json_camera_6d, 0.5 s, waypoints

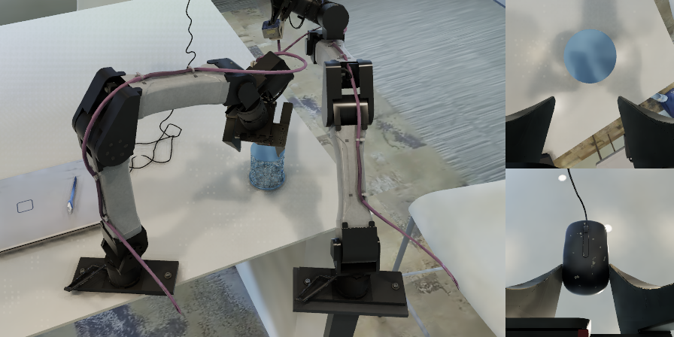R 29 -434 1129, -90 -37 -21, -13 71 -69, 62. L 14 -47 1154, 18 26 95, 97 13 -22, 86. Camera 938, 0 -70 -71
{"right": {"position": [0.029, -0.434, 1.129], "rotation": [-0.409, 0.599, 0.688, -0.132, 0.708, -0.694], "gripper": 0.062}, "left": {"position": [0.014, -0.047, 1.154], "rotation": [0.181, -0.955, 0.233, 0.967, 0.130, -0.217], "gripper": 0.086}}

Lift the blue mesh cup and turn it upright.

{"right": {"position": [0.036, -0.434, 1.141], "rotation": [-0.426, 0.594, 0.682, -0.153, 0.696, -0.701], "gripper": 0.022}, "left": {"position": [0.016, -0.040, 1.161], "rotation": [0.226, -0.944, 0.242, 0.967, 0.188, -0.170], "gripper": 0.087}}
